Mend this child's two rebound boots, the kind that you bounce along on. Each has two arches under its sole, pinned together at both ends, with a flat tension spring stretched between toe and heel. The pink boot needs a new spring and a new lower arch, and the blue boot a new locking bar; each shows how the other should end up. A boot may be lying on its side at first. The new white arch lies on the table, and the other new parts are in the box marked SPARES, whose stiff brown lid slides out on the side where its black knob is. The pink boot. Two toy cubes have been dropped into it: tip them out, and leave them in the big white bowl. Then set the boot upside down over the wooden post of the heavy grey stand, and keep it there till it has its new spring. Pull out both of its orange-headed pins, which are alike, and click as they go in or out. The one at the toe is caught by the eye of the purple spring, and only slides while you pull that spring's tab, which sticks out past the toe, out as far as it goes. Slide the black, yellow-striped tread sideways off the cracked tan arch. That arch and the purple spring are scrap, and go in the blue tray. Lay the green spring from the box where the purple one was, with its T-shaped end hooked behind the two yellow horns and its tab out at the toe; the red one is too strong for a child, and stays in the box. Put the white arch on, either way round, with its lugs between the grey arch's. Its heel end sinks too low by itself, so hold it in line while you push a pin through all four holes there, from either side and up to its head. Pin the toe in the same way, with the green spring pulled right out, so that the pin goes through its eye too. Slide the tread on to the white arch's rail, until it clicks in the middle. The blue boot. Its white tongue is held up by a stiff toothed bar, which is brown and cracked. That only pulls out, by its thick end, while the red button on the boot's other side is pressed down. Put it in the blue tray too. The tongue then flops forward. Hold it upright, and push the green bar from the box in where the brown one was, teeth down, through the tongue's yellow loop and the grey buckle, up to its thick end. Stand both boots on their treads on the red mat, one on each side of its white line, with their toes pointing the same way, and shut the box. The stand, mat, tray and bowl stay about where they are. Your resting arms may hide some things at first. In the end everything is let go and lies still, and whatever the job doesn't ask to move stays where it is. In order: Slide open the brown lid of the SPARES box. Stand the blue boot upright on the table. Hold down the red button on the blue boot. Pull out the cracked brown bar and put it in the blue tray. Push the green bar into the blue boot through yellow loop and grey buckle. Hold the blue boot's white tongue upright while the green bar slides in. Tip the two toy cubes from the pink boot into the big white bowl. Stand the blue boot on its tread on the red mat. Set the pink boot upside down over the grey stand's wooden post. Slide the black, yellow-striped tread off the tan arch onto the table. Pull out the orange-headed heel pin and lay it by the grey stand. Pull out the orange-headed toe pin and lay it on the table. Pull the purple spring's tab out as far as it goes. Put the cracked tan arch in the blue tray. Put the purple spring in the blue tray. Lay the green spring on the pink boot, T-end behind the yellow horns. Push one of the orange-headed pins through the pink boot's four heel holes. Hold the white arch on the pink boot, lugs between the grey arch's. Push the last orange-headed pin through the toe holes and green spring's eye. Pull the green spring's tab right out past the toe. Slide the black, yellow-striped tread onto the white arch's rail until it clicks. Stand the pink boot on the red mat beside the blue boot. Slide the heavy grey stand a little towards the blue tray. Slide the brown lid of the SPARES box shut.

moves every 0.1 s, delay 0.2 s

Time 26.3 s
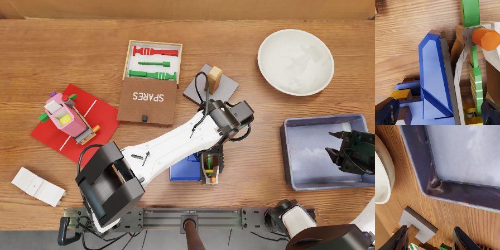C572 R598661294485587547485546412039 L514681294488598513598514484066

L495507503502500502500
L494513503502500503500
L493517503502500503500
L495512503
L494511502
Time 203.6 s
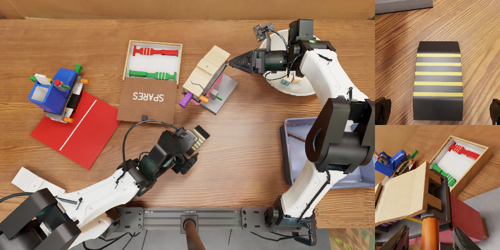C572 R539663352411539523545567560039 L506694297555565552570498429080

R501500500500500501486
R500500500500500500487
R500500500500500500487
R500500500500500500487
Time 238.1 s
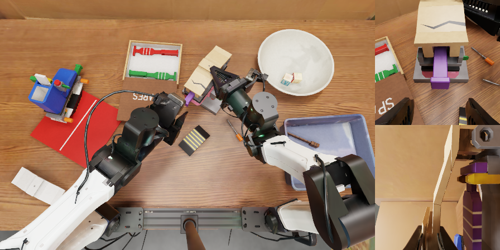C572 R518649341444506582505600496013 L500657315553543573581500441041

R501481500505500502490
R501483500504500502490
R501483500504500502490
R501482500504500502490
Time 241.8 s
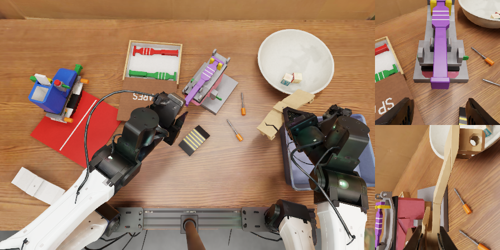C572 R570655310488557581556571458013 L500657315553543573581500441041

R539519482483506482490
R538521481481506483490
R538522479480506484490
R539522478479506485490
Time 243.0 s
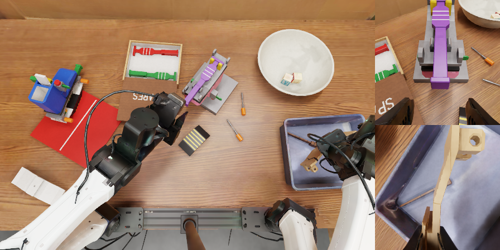C572 R602670289528589535560512421013 L500657315553543573581500441041

R505541482485500501490
R498543483489500502490
R494541480488500504490
R494538481489500504490
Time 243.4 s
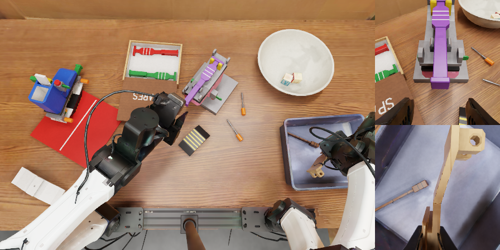C572 R607677286531592522559500419013 L500657315553543573581500441041

R496535485492500503490
R495537484491500503490
R494536483491500503490
R494533483491500503490
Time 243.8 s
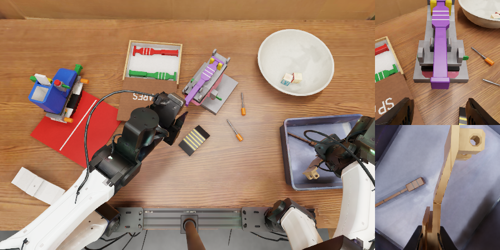C572 R607683286530593521559499419013 L500657315553543573581500441041

R494527483491500503490
R495524486492500503490
R497520489494500501490
R498520491495500501490
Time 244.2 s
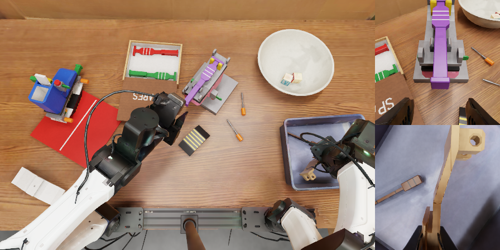C572 R607687286530593521559499419013 L500657315553543573581500441041

R497520491494500501490
R496520489493500502490
R495521486492500502490
R494521485492501503490
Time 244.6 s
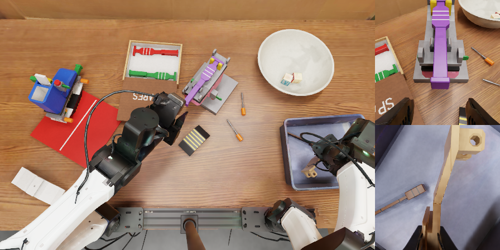C572 R609687288533591524559500419013 L500657315553543573581500441041

R494521485492501503490
R494521484492501503490
R494521484492500503490
R495516487493500502490
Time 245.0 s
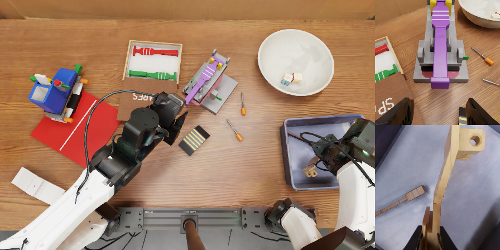C572 R609687287532592524559500419013 L500657315553543573581500441041

R497509493496500501490
R499504496
R499502498
hold
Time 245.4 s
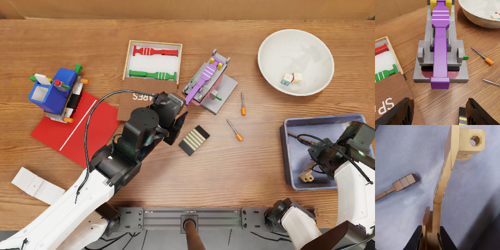C572 R607691284531593518558497419013 L500657315553543573581500441041

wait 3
R499500500500500500516
R499500500500500500516
R499500500500500500513
R499500500
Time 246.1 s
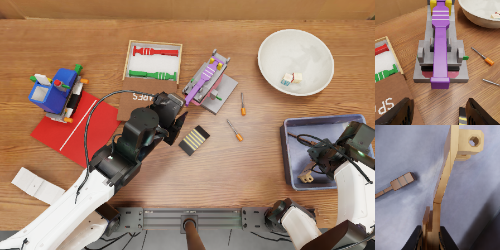C572 R607691284531594518558496419021 L500657315553543573581500441041

hold
hold
R500490506502498499500 L492496501501497499500
R500479511504497497500 L484493503501494499500
R501469512505499497500 L478481502503492498500
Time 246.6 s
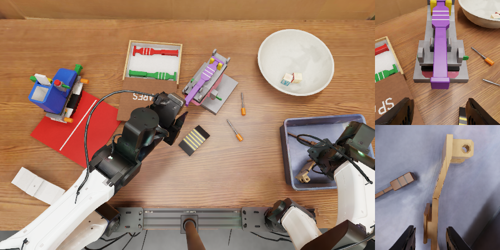C572 R607691284531594517558496419028 L500657315553543573581500441041

R505459514507500496500 L476470501504492497500
R506452512508502496500 L472466497504491497500
R505449509507503496500 L469464496504490497500
R498451512508503496500 L467460496505489497500
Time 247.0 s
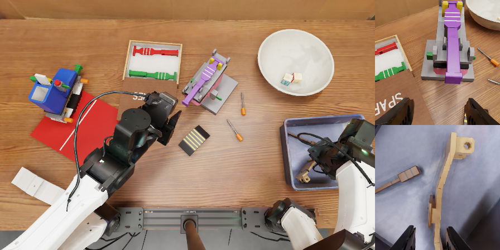C572 R605686284529594517560495420028 L495655314549543575584500445041

R491455515508503496500 L466459496505489497500
R482465518509502497500 L468461495505490497500
R477472521509503497500 L470462493505491497500
R473477523509503497532 L470471490502491498500
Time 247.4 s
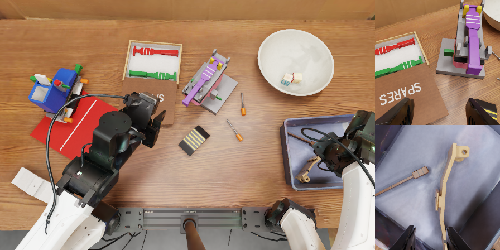C572 R601674286531593519562496422028 L483647311541543580589499455041

R473479523508504497532 L468480489500490500500
R473478523509504497515 L479484493501494500500
R474479523509504498500 L490484498503497499500
R473479523509504498500 L497483500504499499500
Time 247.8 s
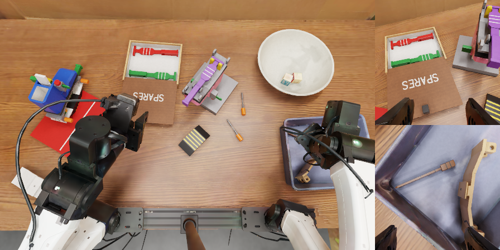C572 R591671291531592523566497425059 L474645309533546583593499464041

R472480523508504498500 L498484500503500499500
R471479524509504498500 L498484500503500499500
R471479524509503498500 L499484500504500499500
R471479524509503498500 L500488500503500499500
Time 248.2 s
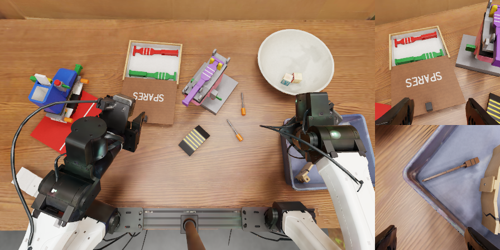C572 R580669296532590528569497427059 L473644308532546583594499465041

R471480524508503499500 L499494500
R470480524508503499500 L500497500
R470480524509502499500
R469480524509502499500
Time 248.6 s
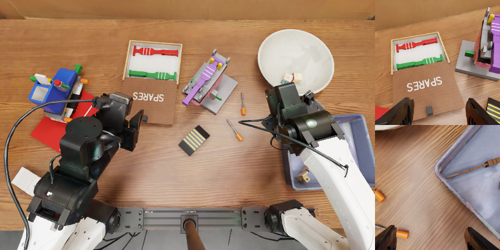C572 R568666303534589532572498430059 L473641309532543585594498465041

R469480523508502499500
R468481524508501499500
R468481524508501499500
R468481523508501499500
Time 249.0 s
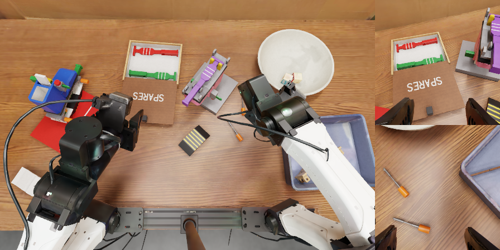C572 R558663308535587536574498433059 L473641308532543584594498465041

R468481524508501499500
R467481524508500499500
R467481524508500499500
R467482523508500499500
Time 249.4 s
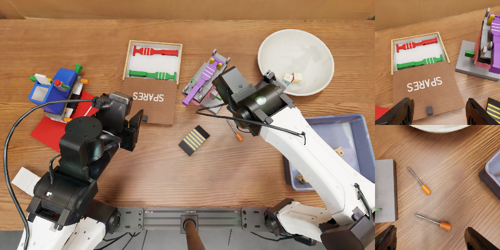C572 R545660315535584541577499436059 L473641308532543584594498465041

R467482523508500499500
R467483523508500499500
R467483524508499499500
R467483523508499499500
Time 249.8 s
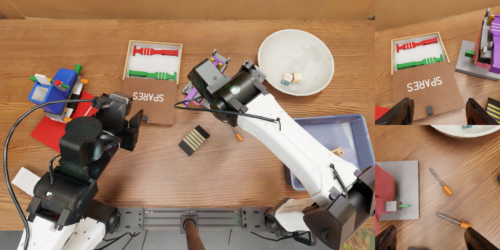C572 R536658320536582545579499439059 L473641308532543584594498465041

R466483523507499499500
R466483523507499498500
R467483524508499498500
R469484523508499498500
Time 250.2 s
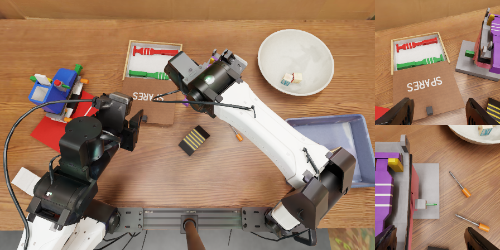C572 R525655327536579549582499442059 L473641308532543584594498465041

R473484520508500498500
R479486517507500499500
R490494515505501499500
R499500513502502499500
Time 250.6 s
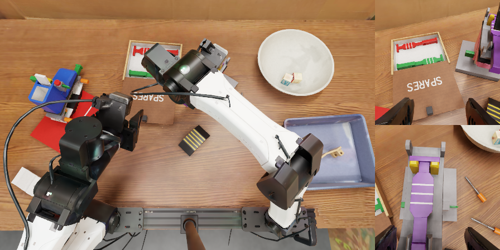C572 R514652333537576554584498445059 L473641308532543584594498465041

R503503512
R504504512500502500500
R505504511
R506504510500501499500
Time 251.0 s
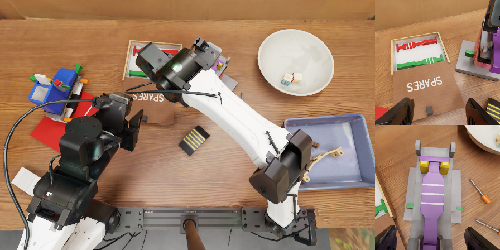C572 R513653334538575554584497445059 L473641308532543584594498465041

R505504511500501500500
R506505512501501501500
R506505512
R507505508
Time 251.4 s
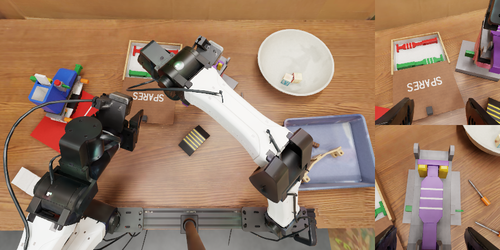C572 R514653335538575554583498445059 L473641308532543584594498465041

R505502506
R503502505
R503502505
R503502505
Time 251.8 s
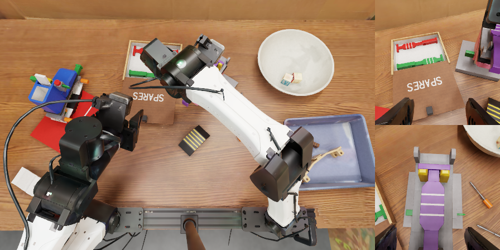C572 R515654336538575554583498445059 L473641308532543584594498465041

R503502504
R502502502
R500502501
hold
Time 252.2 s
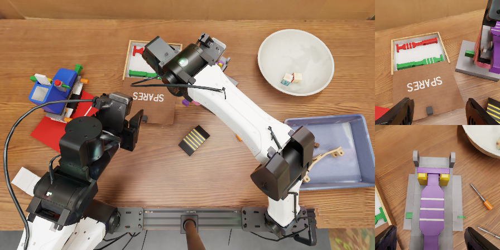C572 R516654338538575554583498444059 L473641308532543584594498465041

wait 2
R502501501
R504501503501500500500
R506506505
R508508507
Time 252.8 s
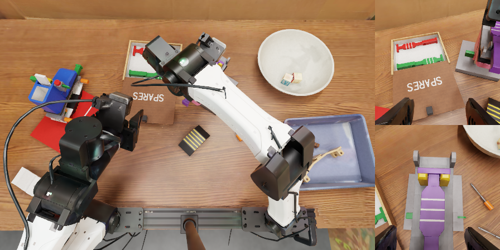C572 R516655338538575554583498444059 L473641308532543584594498465041

R509508507
R508505507
R507502505
R505499504
